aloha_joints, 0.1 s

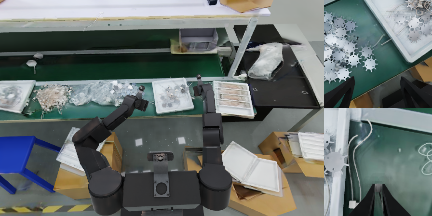R joints -57 13 7 -41 -15 16 65, 698 -281 34, 54 9 -83, 19 -98 1, 11. L joints 61 -30 -61 94 59 26 -72, 554 103 105, 48 -26 -84, -47 -88 1, 68. Camera -147 1 1083, 56 -2 -83, -4 -100 0
[1.065, -0.519, -1.064, 1.632, 1.024, 0.447, -1.259, 0.68, -0.991, 0.234, 0.129, -0.723, -0.268, 0.281, 1.126, 0.11]

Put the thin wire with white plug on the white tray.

[1.065, -0.519, -1.064, 1.632, 1.024, 0.447, -1.259, 0.70, -1.027, 0.237, 0.108, -0.785, -0.290, 0.277, 1.195, 0.00]
